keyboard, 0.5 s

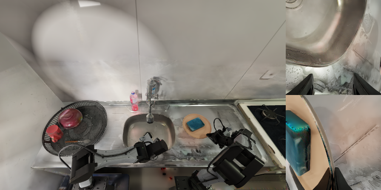R 425 795 320, -38 71 59, 47 70 -53, 5. L 79 781 257, 41 76 51, 62 -64 45, 48. Camera 1013, -3 75 66, 100 3 0

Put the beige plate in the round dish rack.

R> a43 f8 s16 q9 l1 x5 L> d33 s2 e1 l5
